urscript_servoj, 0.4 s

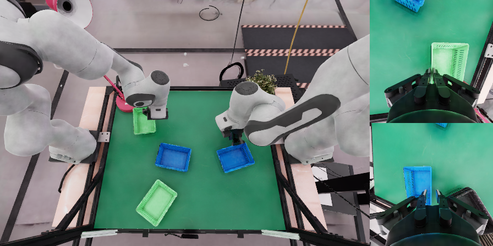R joints -17 -5 9 -161 25 148 -90, 9 -198 112, -21 -7 -97, 93 29 -22, 25. L joints 16 13 9 -147 2 147 56, 152 186 58, -3 23 -97, -14 96 23, 6. Camera -256 13 922, 40 1 -92, 0 -100 -1
servoj([-0.2894, -0.0891, 0.1525, -2.8086, 0.4388, 2.5874, -1.5635]) # right
rq_move(179) # right
servoj([0.2769, 0.2346, 0.1512, -2.5665, 0.0324, 2.5727, 0.9795]) # left
rq_move(237) # left

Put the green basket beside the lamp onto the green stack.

rq_move(178) # right
servoj([0.2541, 0.0953, 0.1550, -2.5860, 0.0603, 2.4544, 0.9619]) # left
rq_move(254) # left
